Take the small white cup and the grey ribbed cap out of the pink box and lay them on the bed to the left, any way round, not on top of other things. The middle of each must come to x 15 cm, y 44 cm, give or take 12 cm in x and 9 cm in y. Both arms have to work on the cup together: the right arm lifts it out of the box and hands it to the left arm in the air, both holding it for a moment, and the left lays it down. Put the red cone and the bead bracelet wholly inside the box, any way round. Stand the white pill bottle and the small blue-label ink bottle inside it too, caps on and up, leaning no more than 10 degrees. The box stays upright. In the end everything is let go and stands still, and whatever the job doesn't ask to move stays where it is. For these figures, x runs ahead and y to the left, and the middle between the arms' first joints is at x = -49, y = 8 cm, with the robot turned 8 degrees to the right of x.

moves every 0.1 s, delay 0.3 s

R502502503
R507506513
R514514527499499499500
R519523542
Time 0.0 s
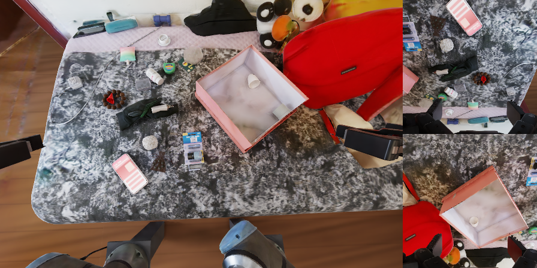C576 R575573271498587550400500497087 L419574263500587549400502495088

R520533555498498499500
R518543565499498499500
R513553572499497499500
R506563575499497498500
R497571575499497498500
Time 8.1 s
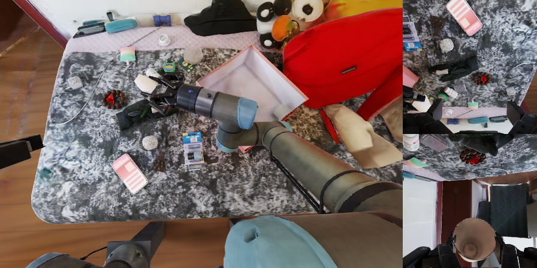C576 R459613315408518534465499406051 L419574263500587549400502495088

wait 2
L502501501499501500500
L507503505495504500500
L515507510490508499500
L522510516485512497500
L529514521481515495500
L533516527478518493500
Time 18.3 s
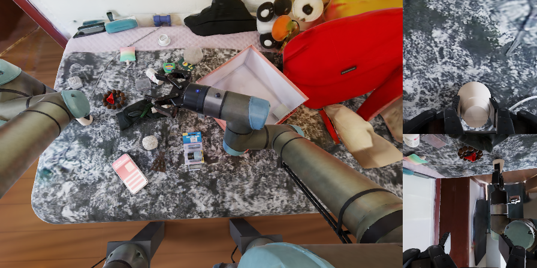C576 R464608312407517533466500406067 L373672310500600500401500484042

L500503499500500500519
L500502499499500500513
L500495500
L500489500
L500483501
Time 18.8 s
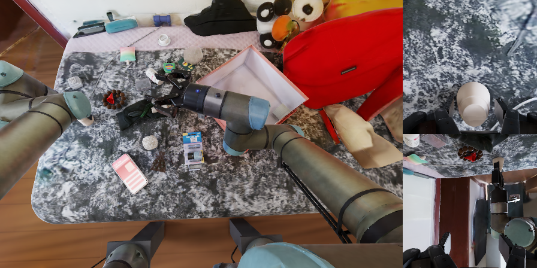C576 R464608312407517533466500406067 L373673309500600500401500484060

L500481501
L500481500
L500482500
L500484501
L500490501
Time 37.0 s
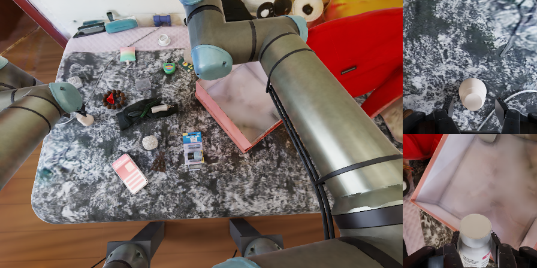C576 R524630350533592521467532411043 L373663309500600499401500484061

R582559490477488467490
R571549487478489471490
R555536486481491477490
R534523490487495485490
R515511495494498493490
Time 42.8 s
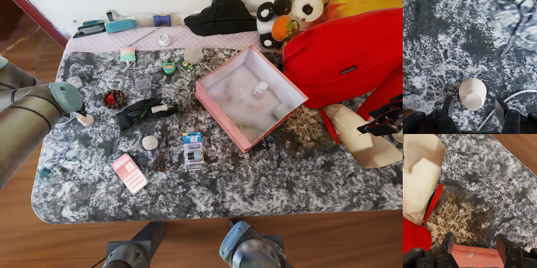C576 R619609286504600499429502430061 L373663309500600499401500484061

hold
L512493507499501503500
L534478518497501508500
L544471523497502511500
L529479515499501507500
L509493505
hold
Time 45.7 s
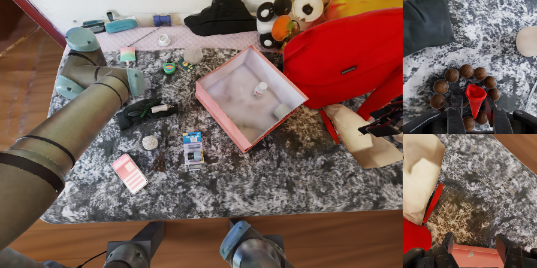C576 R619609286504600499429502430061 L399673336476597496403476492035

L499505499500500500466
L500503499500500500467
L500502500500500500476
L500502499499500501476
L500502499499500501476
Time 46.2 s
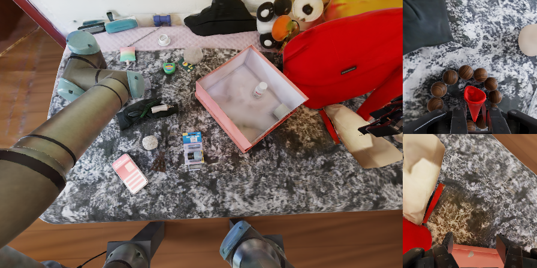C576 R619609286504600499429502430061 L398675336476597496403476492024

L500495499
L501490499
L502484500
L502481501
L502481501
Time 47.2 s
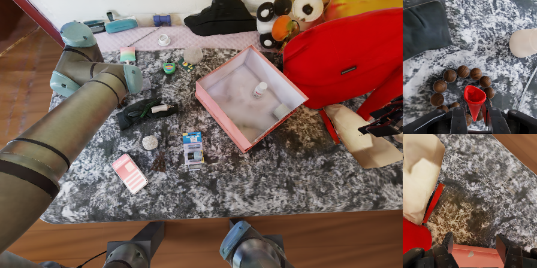C576 R619609286504600499429502430061 L399669336476597495403475492024

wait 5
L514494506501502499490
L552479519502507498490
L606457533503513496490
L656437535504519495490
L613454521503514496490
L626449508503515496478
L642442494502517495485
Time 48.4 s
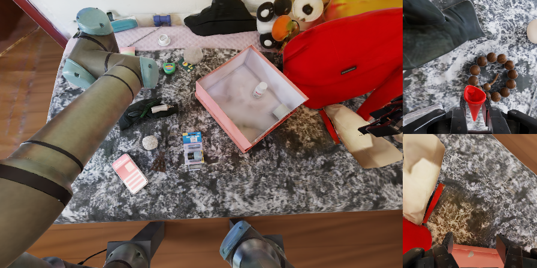C576 R619609286504600499429502430061 L422659344478598501402478502024

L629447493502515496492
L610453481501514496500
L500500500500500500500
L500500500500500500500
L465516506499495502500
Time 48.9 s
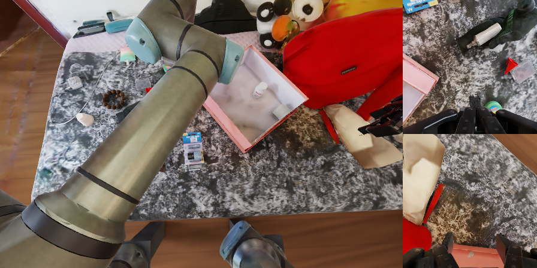C576 R619609286504600499429502430061 L481634347486599509405484525001

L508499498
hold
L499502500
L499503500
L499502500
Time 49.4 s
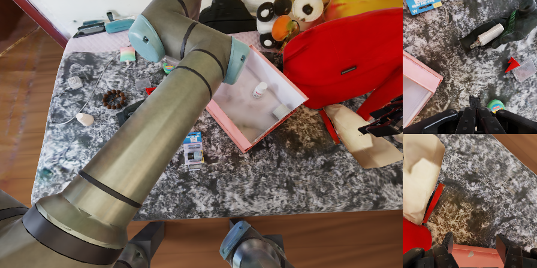C576 R619609286504600499429502430061 L482633346486599509405484525001

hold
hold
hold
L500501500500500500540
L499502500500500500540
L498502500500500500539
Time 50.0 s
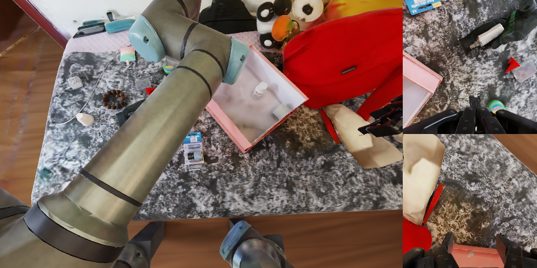C576 R619609286504600499429502430061 L482634346486599509405484525001

L498502500500500500527
L498502500500500500515
L498502500
L498502500
L498502500
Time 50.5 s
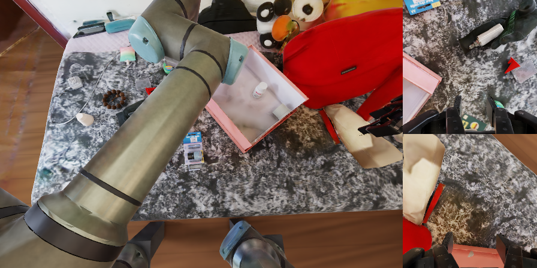C576 R619609286504600499429502430061 L481634346486599509405484525039

L498502501
L498502501
hold
hold
hold
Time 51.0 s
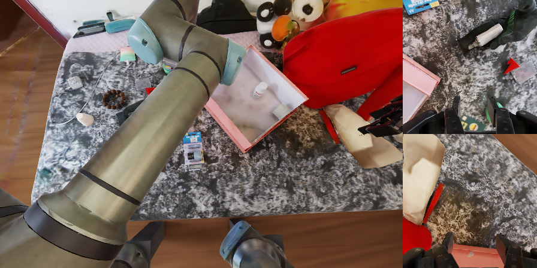C576 R619609286504600499429502430061 L480635346485599509405484525041

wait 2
L499501500500501500500
L496504501499504499500
L491509502498508499500
L487514503497512499500
L483518504496515500500
L480521504496518499500
L476524505495520499500
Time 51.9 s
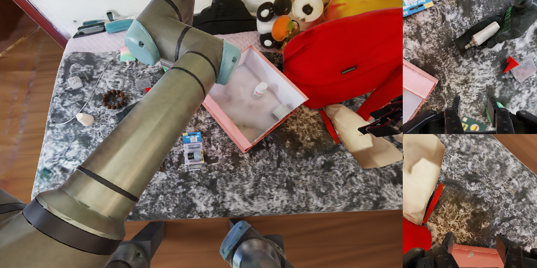C576 R619609286504600499429502430061 L479637347487599509406485530041

L474526504495522498500
L472528504495524498500
L472528503496525498500
L471529503496525498500
L472527502496524497500
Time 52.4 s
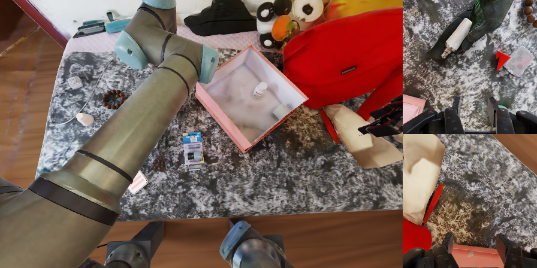C576 R619609286504600499429502430061 L468648349491599505420490559041

L472527501496523497500
L474525500497522497500
L476523499498520497500
L479519499499518497500
L483516499499515498500
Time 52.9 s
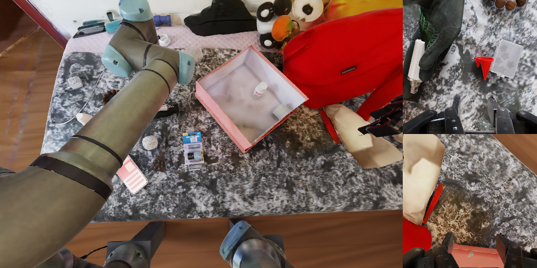C576 R619609286504600499429502430061 L455660350496600501447497585041

L487512499499511499500
L492507499499506499500
L497503500
hold
hold
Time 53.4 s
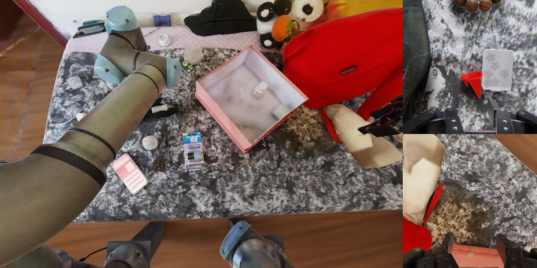C576 R619609286504600499429502430061 L447668349499600500469500595041

hold
hold
L501505501500501500492
L501512500500501500492
L502516500500501500492
L502517499
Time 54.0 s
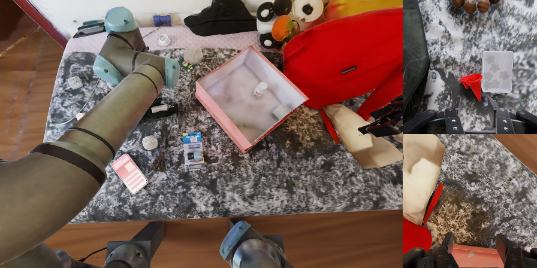C576 R619609286504600499429502430061 L446668349500600500470500596040

L502515500
L502514500
L501510500
L501508499
L501507499
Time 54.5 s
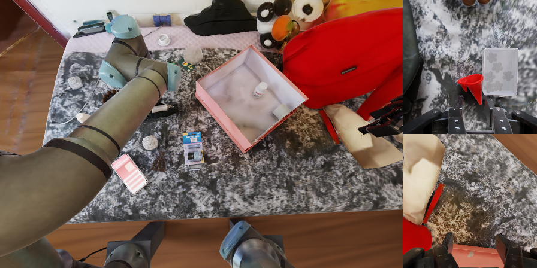C576 R619609286504600499429502430061 L447674350500600500471500596032

L501507499500501500468
L501505499500501500468
L501503499500501500469
L501502499500500500484
L501502499500500500486
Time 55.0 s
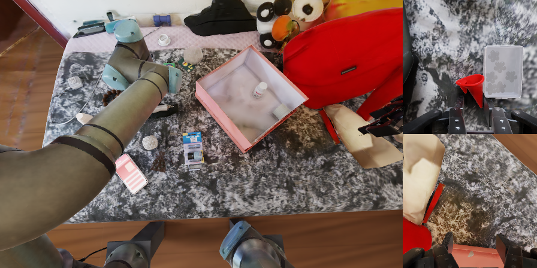C576 R619609286504600499429502430061 L447678350500600500472500596024

L500502499499500500486
L500496498499500500486
L500490498
L500484499
L500481500
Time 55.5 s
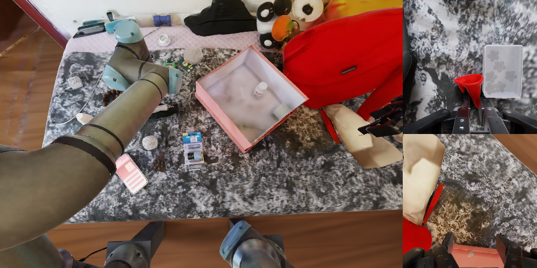C576 R619609286504600499429502430061 L447678350500600500472500596015

L500481501
L500487500
L500493500
L500497500
hold
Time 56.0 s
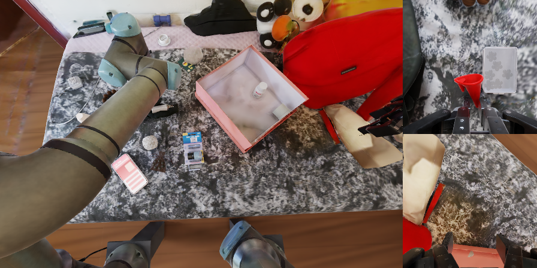C576 R619609286504600499429502430061 L447672349500600499472501596014

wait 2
L520485503501501500490
L569452509503502499490
L630410507505504497490
L604427503504503497490
L613418487503504496490
L608418475503503497490
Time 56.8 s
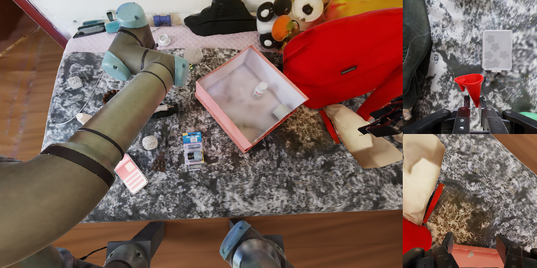C576 R619609286504600499429502430061 L461661352501600501473499596014

L597427477503503497490
L553458482502502498490
L517486493
L515488494
L501499499
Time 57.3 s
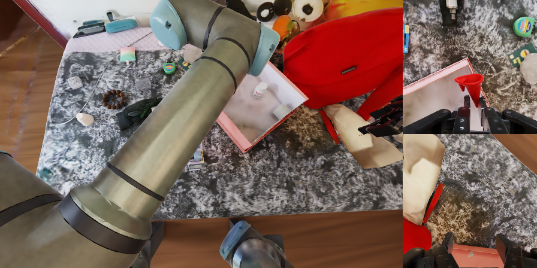C576 R619609286504600499429502430061 L509626346506600507478495597014

L500500500
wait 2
L511530500499505502490
L532595495496515505490
L547654484494525507490
L533617485495519505490
L519581485497514504490
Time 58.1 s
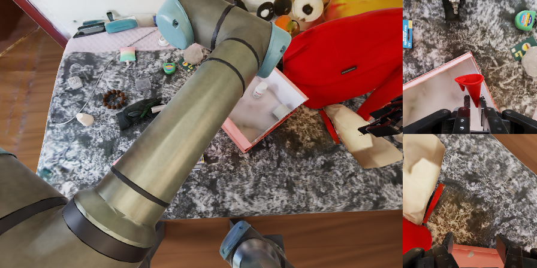C576 R619609286504600499429502430061 L515629345506600506482495598014

L506530494499505502490
L504524495499504502490
hold
hold
hold
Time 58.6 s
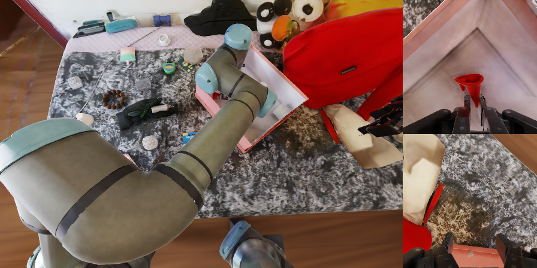C576 R619609286504600499429502430061 L527670339500600500506500600014

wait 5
L500505500
L500508500
L500509500
L500507499
L500506499
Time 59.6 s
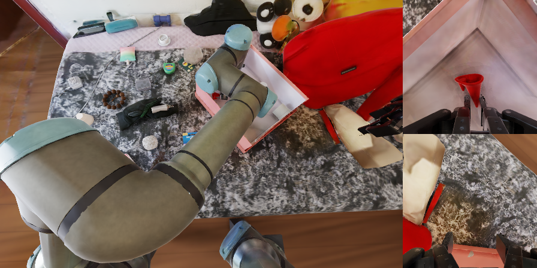C576 R619609286503600499429502430061 L527671339499600500506501600014

L500505500500500500518
L500504500500500500518
L500502500500500500518
L500501500500500499509
L500495499
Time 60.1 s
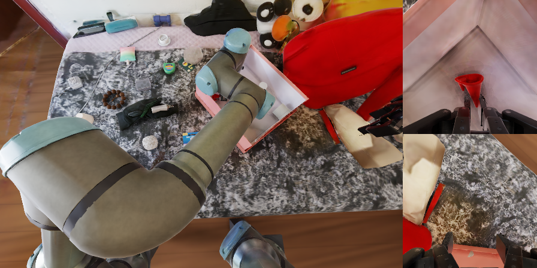C576 R619609286503600499429502430061 L526674339499600500506501600018

L500489499
L501482499500500500509
L501480500501500500509
L501482500501500500509
L501489500
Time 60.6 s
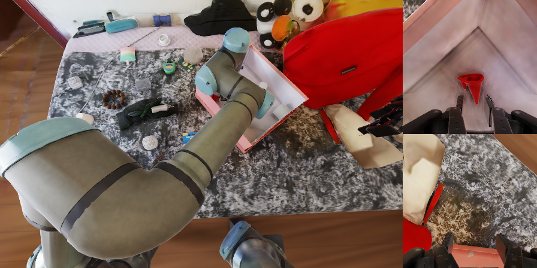C576 R619609286503600499429502430061 L526672339500600499506501600032

L501495500
L502497500
L502497500
L501498500
L501498500
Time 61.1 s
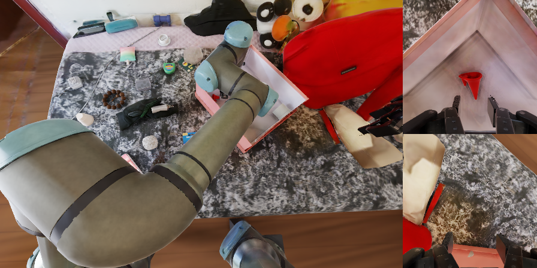C576 R619609286503600499429502430061 L526668339500600500506500600040

L501498500
L501498500
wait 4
L490472500501498500500
L465413495503492501500
L439361486505487501500
L452397487503490501500
L465433487502493501500
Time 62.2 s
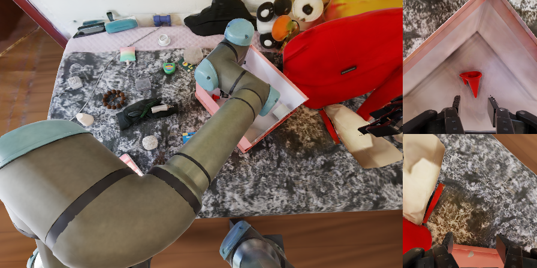C576 R619609286503600499429502430061 L525661339500600501505499600040

L486478495500497501500
L489482496
hold
L500502500
L500502500
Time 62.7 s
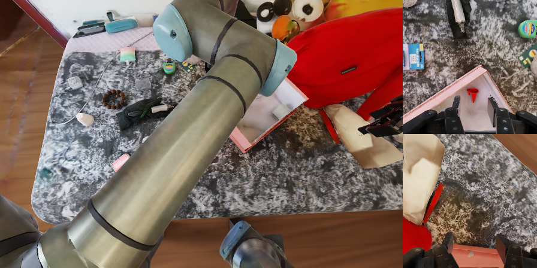C576 R619609286503600499429502430061 L508624334498600505492495600040

L500502500
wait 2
L488506504500499500500
L457519513500496500500
L412538522499492500500
L370554523498489499500
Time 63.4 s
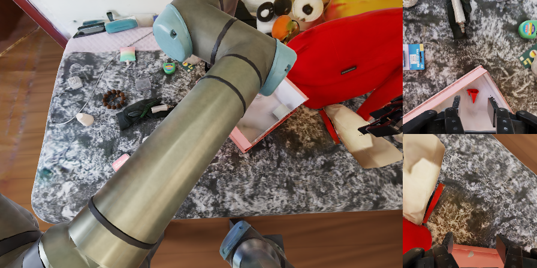C576 R619609286503600499429502430061 L508624334498600505492495600040

L405537513499492499500
L392542503499491499500
L376548491499489499500
L387544491499490499500
L397539480499491499500
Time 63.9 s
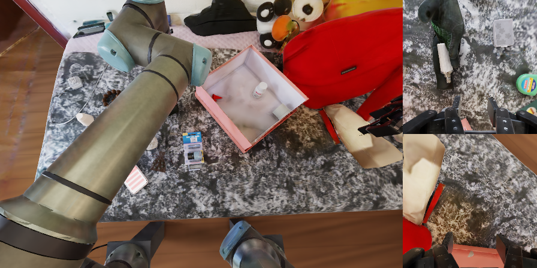C576 R619609286503600499429502430061 L469641341498600502480497598040

L402537472499491499500
L383545460499489499500
L428528470500493499500
L468512485
L493501497
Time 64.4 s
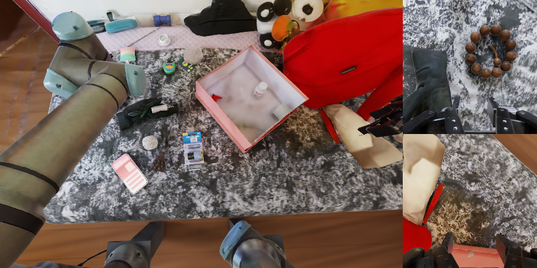C576 R619609286503600499429502430061 L417662332499600500465500594040

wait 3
L500505500
L500511500
L501517500
L501518500
L501517500
